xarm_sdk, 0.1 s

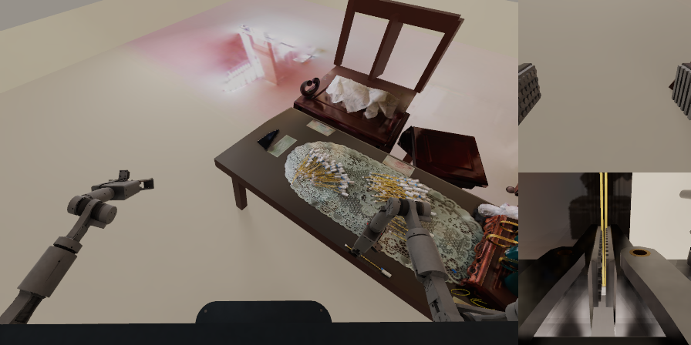R 390 -343 15, 0 0 -100, -75 66 0, 2. L 600 452 177, 72 3 -69, 1 -100 -2, 81. Base. Camera 64 2 912, 61 1 -79, 0 -100 -1
right.set_servo_cartesian([389.8, -343.4, 14.8, 179.8, 0.0, -131.5])
right.set_gripper_position(20)
left.set_servo_cartesian([599.9, 452.1, 177.3, -178.0, -46.2, -0.7])
left.set_gripper_position(850)
base.move(0.0, 0.0, 0.0)

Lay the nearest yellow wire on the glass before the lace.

right.set_servo_cartesian([395.8, -341.3, 15.7, 180.1, 0.5, -131.4])
right.set_gripper_position(224)
left.set_servo_cartesian([599.8, 452.2, 177.1, -178.0, -46.2, -0.8])
base.move(-0.1, 0.0, 0.0)
